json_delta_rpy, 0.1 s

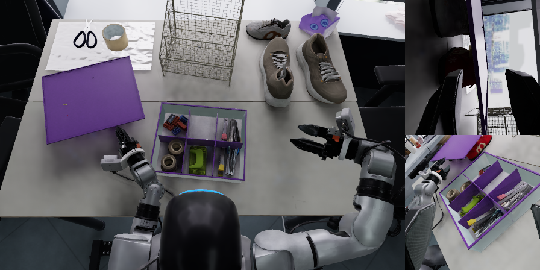R 286 -240 230, 42 87 -27, 69 -49 -53, 77. L 348 255 86, 82 56 -11, 18 -6 98, 32. Camera -2 7 851, 41 -1 -91, 1 -100 1

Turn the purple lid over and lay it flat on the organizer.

{"right": {"grip": 0.97}, "left": {"position": {"x": -0.1, "y": 3.2, "z": -1.5}, "rotation": {"roll": -1.8, "pitch": -0.8, "yaw": 0.2}, "grip": 0.41}}
